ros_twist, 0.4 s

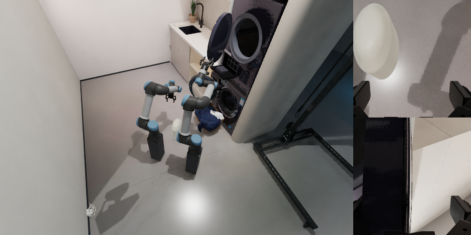R 681 -121 1190, 84 -9 54, 16 98 -9, 85. L 580 300 499, -40 -7 -91, -17 99 0, 85. Camera -968 -424 2073, 62 25 -74, 38 -93 0

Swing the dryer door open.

right_twist: {linear: {x: 0.017, y: 0.057, z: 0.001}, angular: {x: -0.07, y: 0.02, z: -0.06}}
right_gripper: {position: 0.085}
left_twist: {linear: {x: 0.000, y: 0.000, z: 0.000}, angular: {x: 0.00, y: 0.00, z: 0.00}}
left_gripper: {position: 0.085}
